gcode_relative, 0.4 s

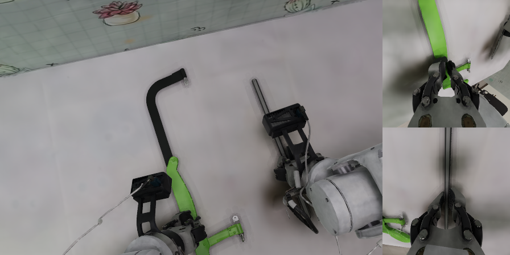R 364 -114 16, 36 3 -93, -1 -100 -3, 11. L 312 101 20, 12 -45 -88, -13 -89 44, 0. Camera 355 95 786, 17 -7 -98, -35 -94 0

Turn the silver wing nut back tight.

T1 G91 G1 X0.3 Y0.2 Z0.3 A0.5 B-0.4 C0.2 S22.8
T2 G91 G1 X0.0 Y0.0 Z0.0 A-0.1 B0.1 C0.0 S0.0
